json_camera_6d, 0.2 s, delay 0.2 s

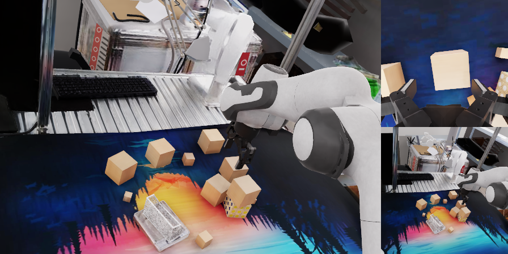R 133 93 1240, -28 75 59, 29 66 -70, 85. Camera 822, 29 -77 -57
{"arm": {"position": [0.133, 0.093, 1.240], "rotation": [0.915, 0.022, 0.404, 0.291, 0.657, -0.696], "gripper": 0.085}}

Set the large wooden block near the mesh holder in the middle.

{"arm": {"position": [0.119, 0.101, 1.186], "rotation": [0.973, 0.220, 0.078, -0.064, 0.574, -0.816], "gripper": 0.085}}
